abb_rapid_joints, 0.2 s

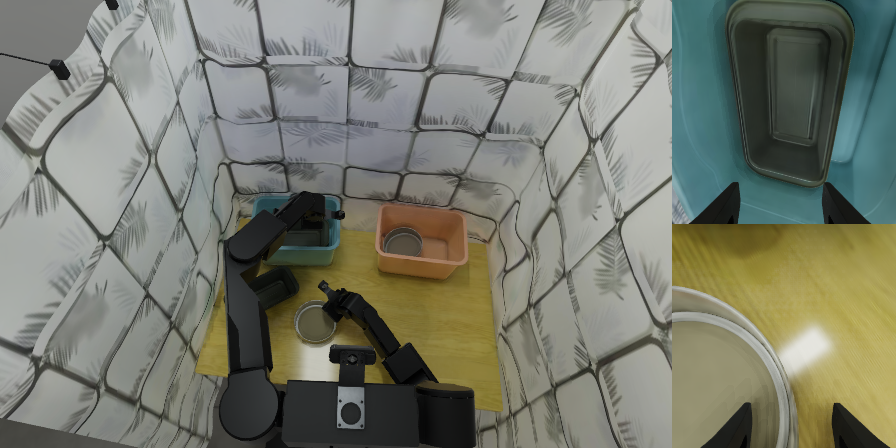R joints -19 3 37 -87 -17 17 66, 411 58 40, 34 47 -82, 80 -60 -1, 42. L joints 90 -13 -104 45 60 -46 -62, 638 133 226, 30 18 -94, -95 -4 -31, 42. Camera -133 39 1378, 55 0 -83, 3 -100 2
T_ROB_R: MoveAbsJ [-18.8,2.8,36.8,-87.1,-17.2,16.6,66.0], vmax, fine, tool0;
T_ROB_R: g_MoveTo 41.5;
T_ROB_L: MoveAbsJ [89.9,-13.3,-104.4,44.8,59.9,-46.4,-61.9], vmax, fine, tool0;
T_ROB_L: g_MoveTo 42.4;

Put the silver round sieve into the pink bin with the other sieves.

T_ROB_R: MoveAbsJ [-19.1,2.4,37.3,-85.3,-16.2,16.3,64.5], vmax, fine, tool0;
T_ROB_R: g_MoveTo 41.1;
T_ROB_L: g_MoveTo 42.9;
